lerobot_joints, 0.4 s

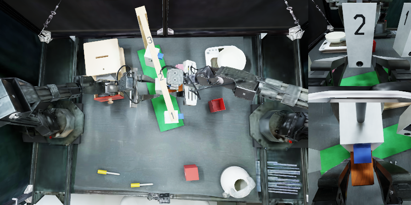R joints -25 0 23 30 33 -44, 139 -29 161, 0 63 -78, 100 -1 -1, 36. L joints 32 9 49 38 -56 -18, 139 29 141, 0 -99 -16, -100 0 0, 42. Camera 3 2 851, 11 5 -99, 1 -100 -5
{"right_j1.pos": -25.5, "right_j2.pos": -0.2, "right_j3.pos": 23.0, "right_j4.pos": 29.6, "right_j5.pos": 33.0, "right_j6.pos": -43.9, "right_grip.pos": 55, "left_j1.pos": 31.5, "left_j2.pos": 8.8, "left_j3.pos": 48.8, "left_j4.pos": 38.1, "left_j5.pos": -55.5, "left_j6.pos": -18.4, "left_grip.pos": 64}

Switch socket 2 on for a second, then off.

{"right_j1.pos": -25.5, "right_j2.pos": -0.3, "right_j3.pos": 23.0, "right_j4.pos": 29.4, "right_j5.pos": 33.2, "right_j6.pos": -43.7, "right_grip.pos": 72, "left_j1.pos": 31.5, "left_j2.pos": 8.8, "left_j3.pos": 48.8, "left_j4.pos": 38.1, "left_j5.pos": -55.5, "left_j6.pos": -18.4, "left_grip.pos": 47}
